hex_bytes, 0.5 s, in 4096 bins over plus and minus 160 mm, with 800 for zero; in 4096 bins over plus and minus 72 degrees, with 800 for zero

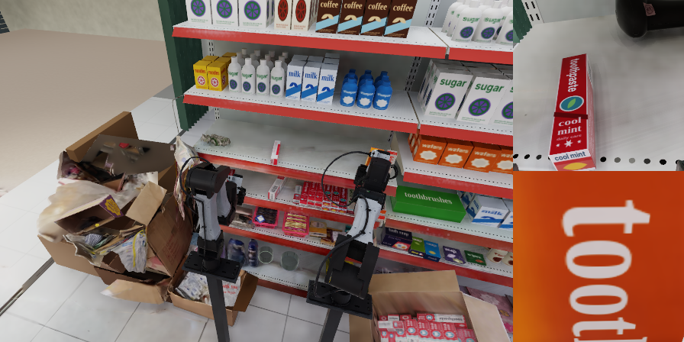R 410 603 820, 33 21 92, 94 6 -35, 41. L -104 818 979, 3 21 98, 98 19 -7, 64. Camera 914, 0 60 80, 100 0 0

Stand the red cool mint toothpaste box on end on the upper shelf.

7FC81F8057FA8107F3A5D66B69A90981D77375D5B8
